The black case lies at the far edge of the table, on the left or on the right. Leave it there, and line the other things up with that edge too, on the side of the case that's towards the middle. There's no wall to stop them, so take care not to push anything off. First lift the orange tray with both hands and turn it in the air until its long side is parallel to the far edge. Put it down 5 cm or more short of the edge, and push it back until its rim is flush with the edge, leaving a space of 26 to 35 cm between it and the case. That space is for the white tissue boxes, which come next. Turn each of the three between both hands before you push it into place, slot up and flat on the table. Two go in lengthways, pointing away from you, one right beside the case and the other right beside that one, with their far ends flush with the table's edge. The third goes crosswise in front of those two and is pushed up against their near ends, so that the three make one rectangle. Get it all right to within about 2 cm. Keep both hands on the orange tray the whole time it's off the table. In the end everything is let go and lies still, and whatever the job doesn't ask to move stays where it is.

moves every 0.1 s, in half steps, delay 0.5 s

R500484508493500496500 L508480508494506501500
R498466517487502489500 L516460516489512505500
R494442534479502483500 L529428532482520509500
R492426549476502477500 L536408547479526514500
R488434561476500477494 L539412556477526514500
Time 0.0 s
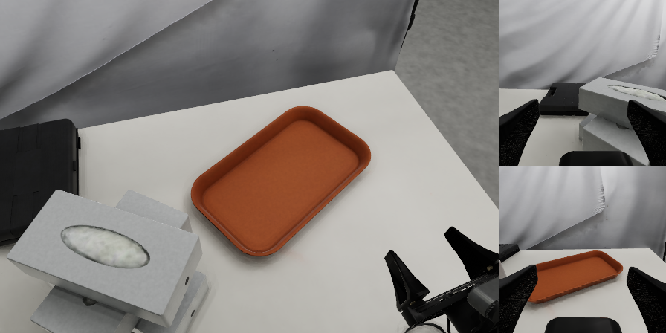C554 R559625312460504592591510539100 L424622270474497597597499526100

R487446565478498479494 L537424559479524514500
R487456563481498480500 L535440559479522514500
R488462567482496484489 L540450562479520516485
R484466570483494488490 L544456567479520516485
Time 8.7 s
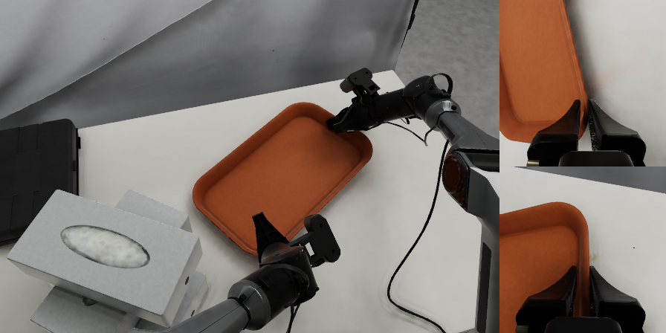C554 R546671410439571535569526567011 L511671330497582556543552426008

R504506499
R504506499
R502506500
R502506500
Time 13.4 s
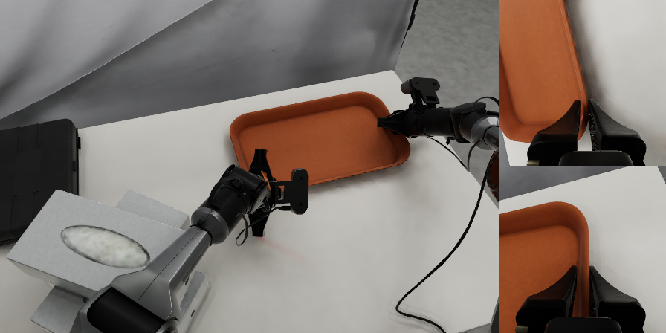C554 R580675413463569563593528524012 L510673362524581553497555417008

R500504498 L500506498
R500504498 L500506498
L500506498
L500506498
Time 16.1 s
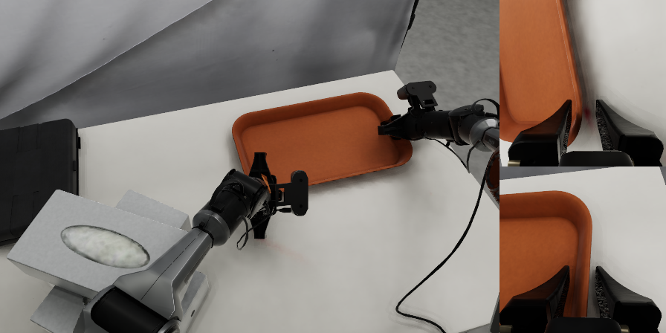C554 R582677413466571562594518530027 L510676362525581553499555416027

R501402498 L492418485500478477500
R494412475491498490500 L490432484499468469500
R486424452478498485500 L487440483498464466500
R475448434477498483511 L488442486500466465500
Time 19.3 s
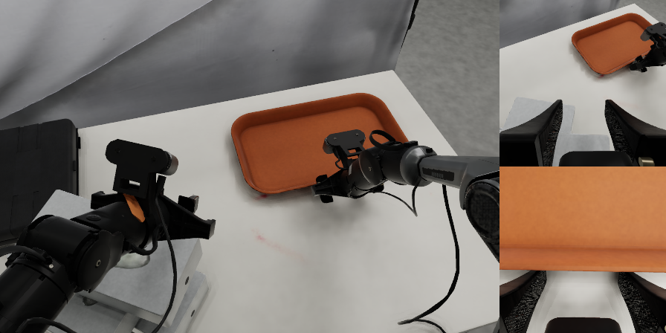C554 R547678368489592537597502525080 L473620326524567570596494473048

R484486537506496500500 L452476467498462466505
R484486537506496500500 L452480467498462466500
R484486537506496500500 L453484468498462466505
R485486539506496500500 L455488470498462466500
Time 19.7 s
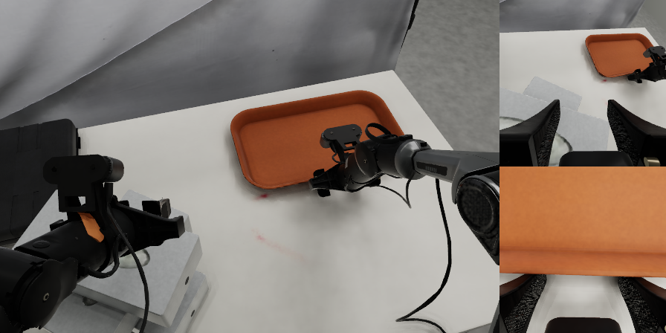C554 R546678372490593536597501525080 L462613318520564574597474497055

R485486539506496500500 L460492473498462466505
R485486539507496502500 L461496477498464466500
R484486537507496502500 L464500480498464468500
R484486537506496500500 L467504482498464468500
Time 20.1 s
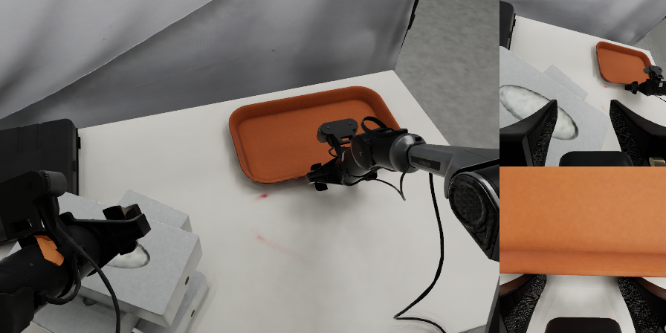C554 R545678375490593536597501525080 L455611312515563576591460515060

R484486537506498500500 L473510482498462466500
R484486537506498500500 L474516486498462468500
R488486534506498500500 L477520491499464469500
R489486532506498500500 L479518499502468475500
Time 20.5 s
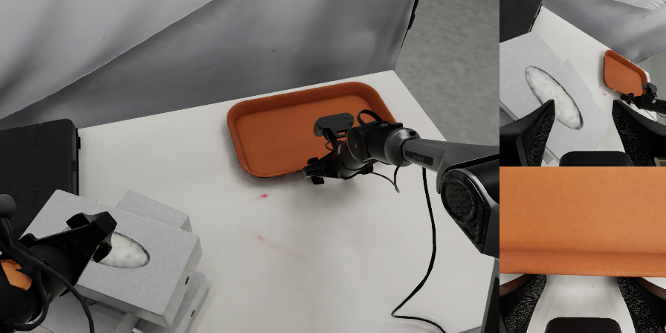C554 R544678379489593536597501526080 L448611307511563577577446534065

R490486527506498500500 L484510504503474481500
R489486523506498500500 L488504509506478484500
R491488521506498500500 L492502510507482488500
R491488521506498500500 L496502509508486490500
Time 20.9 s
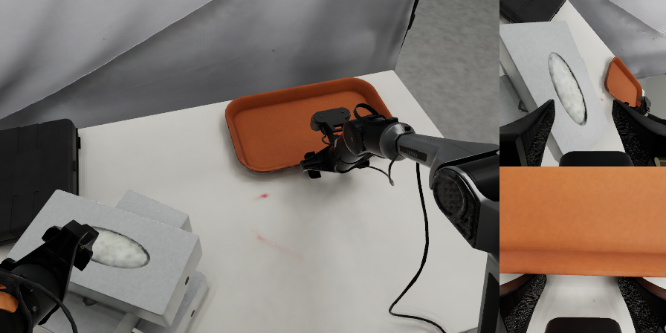C554 R542678383489593536597501526080 L444615302506566575554435553065

R491486523506498500500 L500504510508488490500
R491486521506498500500 L500504510508488490500
R491486521507498502500 L502500510506490492500
R492486518507498502500 L503494512507496494500
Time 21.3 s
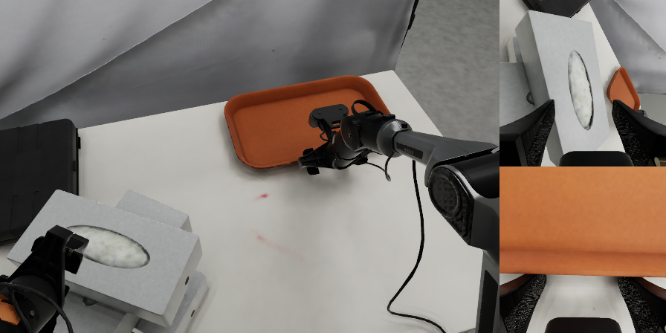C554 R542678384490593536597501525080 L441619301502567574539431561065

R492488516506498500500 L505488511508500498500
R492488516506496500500 L505488511508502500500
R492488516506496500500 L503490512508502500500
R495488514506498500500 L505488511508502500500
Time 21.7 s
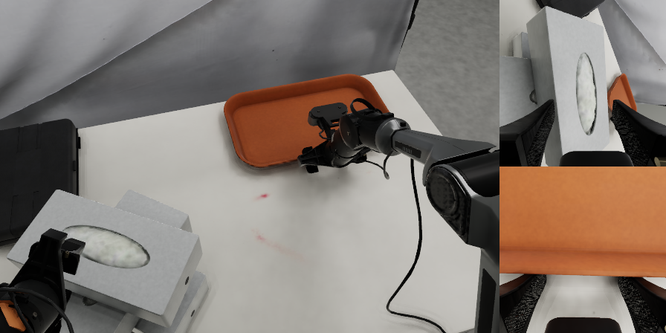C554 R541678385490593536597501525080 L440622300500567574530430564065

R496488509 L504490509506502500500
R496490507 L501494506
R498490507 L501496504
R498492507
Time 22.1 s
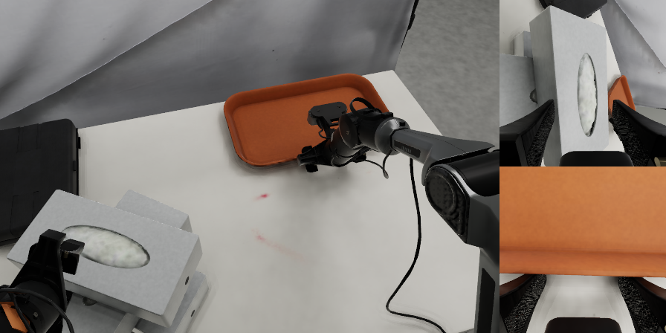C554 R541678386489592537597501526080 L440622301500567574529429564065

R497492505
R499494502
R499496502
R500496500
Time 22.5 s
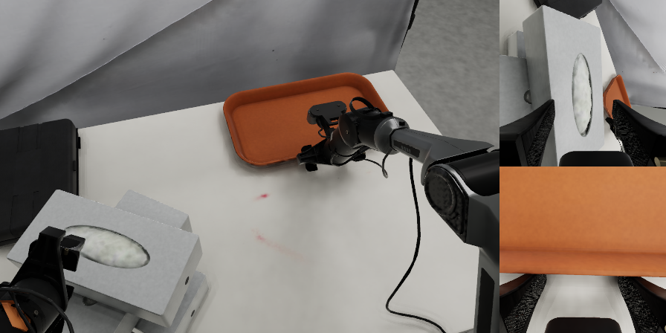C554 R541678387489592537597501526080 L441621302500565576529427562065

hold
hold
hold
hold
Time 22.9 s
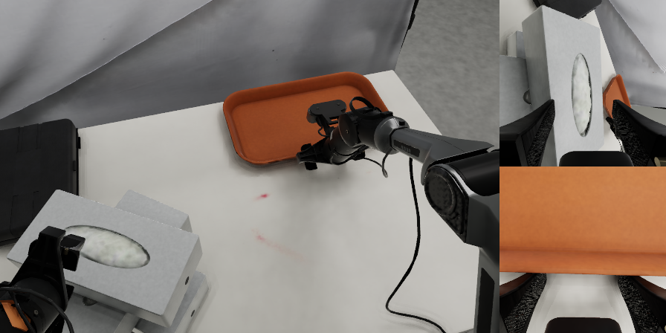C554 R541677387489592538597501526080 L441621302500565576530427562065

hold
hold
hold
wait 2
R504496484
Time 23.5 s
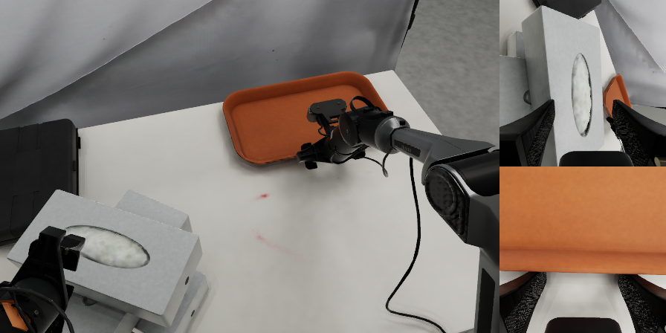C554 R541677388489592539597501526080 L441620302500565576530427562065

R507490469
R496476460496490507500
R485470456491480515500
R465464451490474519500
R453462444488476519500
R451466444485480516500
R447470443485482514500
R438470441487482514500
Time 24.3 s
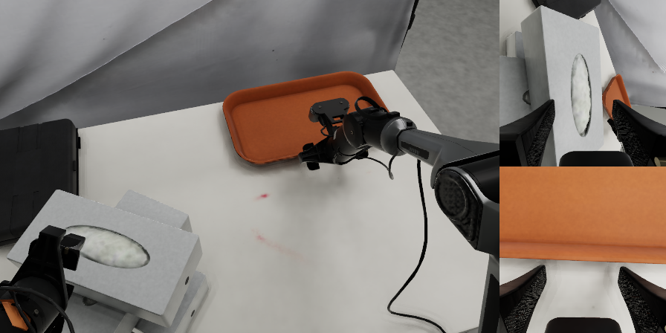C554 R539671384484590540595503531080 L441620302500565576530427562065

R434466440489482513500
R454478456490488511500
R453482454490490509500
R449480451488488509500
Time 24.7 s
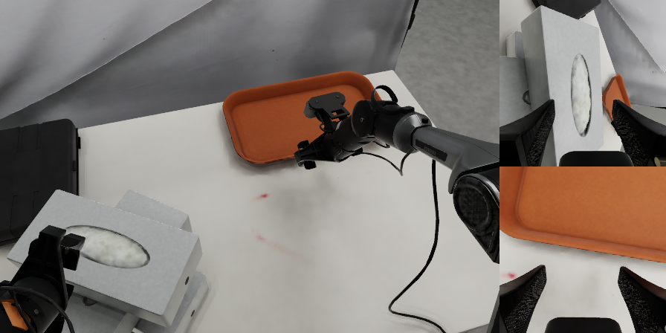C554 R533664379472589535590512541080 L441620302500565576530427562065

R436472444488486511500
R452480456490490509500
R451474459492490508500
R446470458492490508500
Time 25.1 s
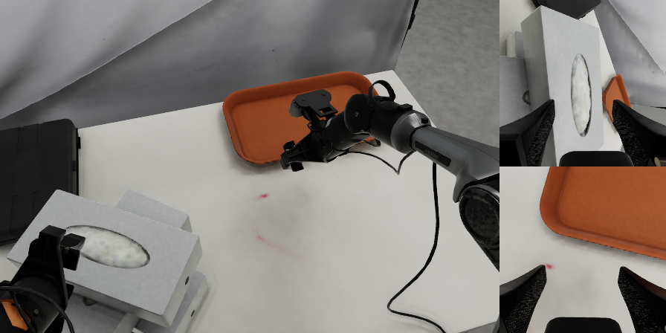C554 R524658373464588531586518548080 L441620302500565576530427562065

R435462452490488511500
R450472463490492511500
R449472461490492511500
R444470458490490511500
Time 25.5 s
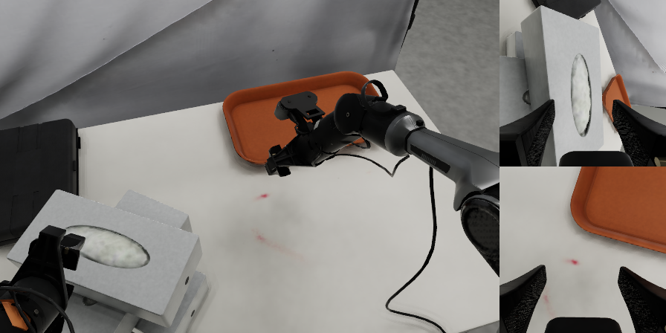C554 R515653366458587526582523553080 L441620302500565576530427562065

R432462451490488511500
R449472461492492508500
R449472461492492508495
R444472458492490508495
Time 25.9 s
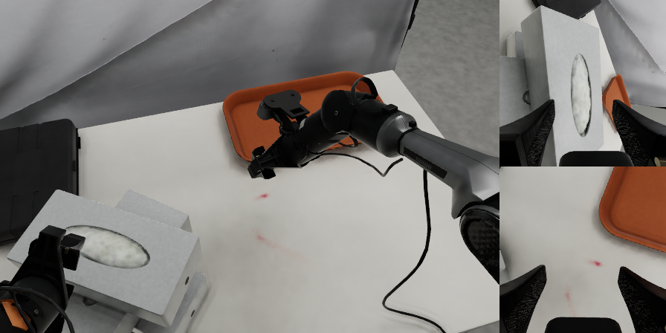C554 R507648361453585522577527557080 L441620302500565576530427562065

R435464452490488511500
R451474461490492509500
R451476459490492509500
R444476458490490509500
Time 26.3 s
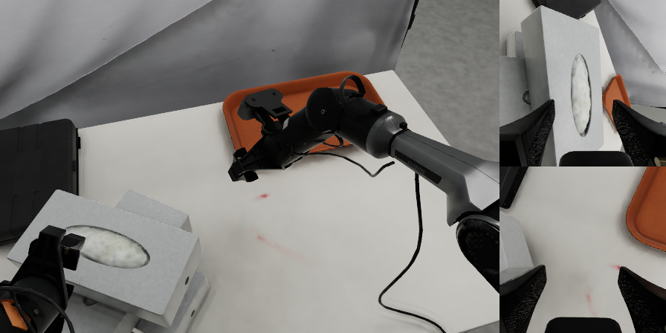C554 R498642355449584519573531561078 L441620302500565576530427562065

R432470451490488511500
R449482461489490507500
R449488461489490507500
R444488458487488507500
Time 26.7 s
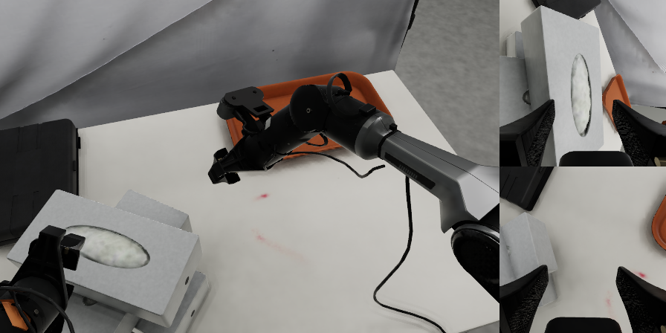C554 R489637350444581515568535564075 L441620302500565576530427562065

R433482453487486507500
R449488459489488505500
R449490459489488507500
R444488456487486507500
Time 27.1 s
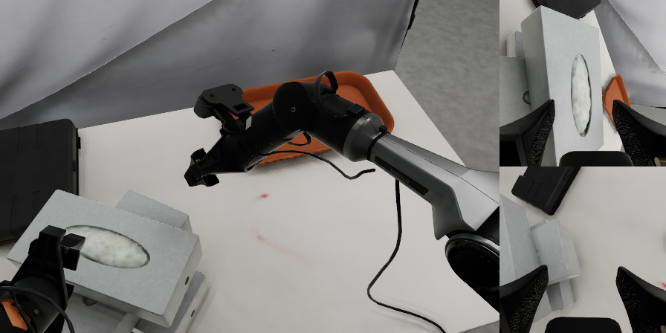C554 R480631345439578512563538568075 L441620302500565576530427562065

R433482453488484509500
R449492459487488507500
R453496460487486507500
R456498464487486507500
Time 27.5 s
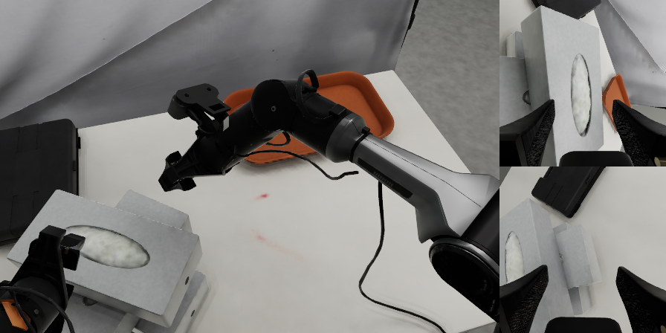C554 R471626339435576506556542571075 L441620302500565576530427562065

R454498466490484509500
R459500467491484506500
R466502469491486506500
R478506477492488502500
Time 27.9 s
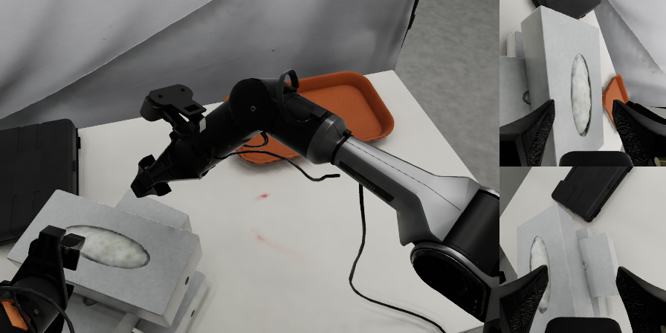C554 R462622334431572501549547573075 L441620302500565576530427562065

R481510480493486504500
R481514482491486506500
R481516482492484508500
R482516484492484508500
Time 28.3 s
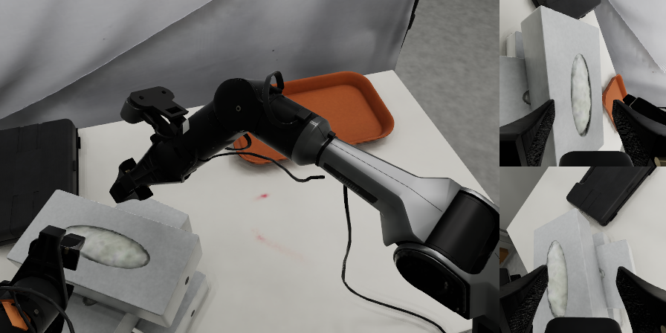C554 R456620331427568495543551575075 L441620302500565576530427562065

R484516484492484508500
R484514484492484508500
R488512486493488504500
R494510491494492501500
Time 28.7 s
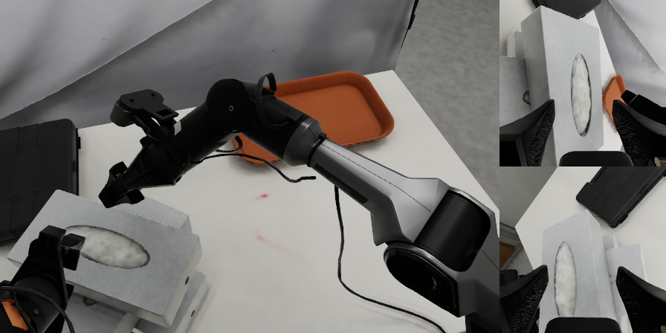C554 R452620328425565489536554576075 L441620302500565576530427562065

R499510494494494500500
R499510496494494500500
R501510496494496500500
R501512496494496500500
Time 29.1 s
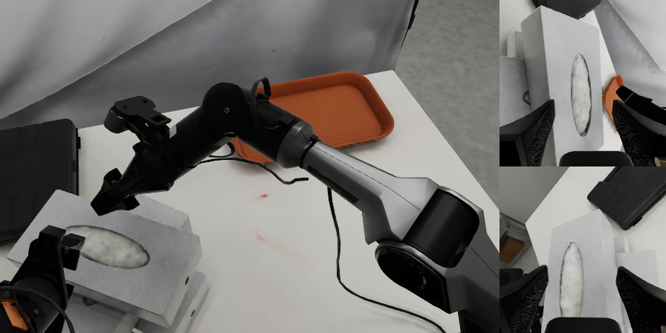C554 R449621326423561483528556578075 L441620302500565576530427562065

R501510498
R502510500
R502506500
hold
